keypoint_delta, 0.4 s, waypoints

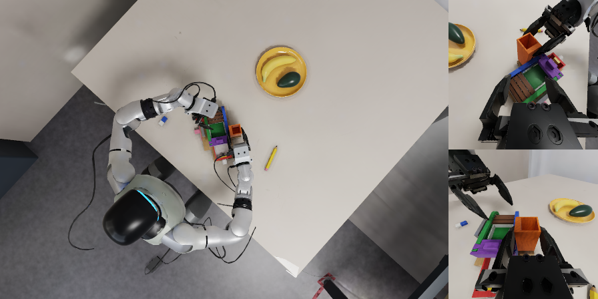R 40 1217 113, -19 23 95, 98 -1 20, 43. L -32 1206 155, 68 65 -36, -46 -1 -89, 64. Camera 1327, 0 100 4, 100 0 0

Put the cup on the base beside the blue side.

R499513499505498502496497500 L500500500501500503497500495
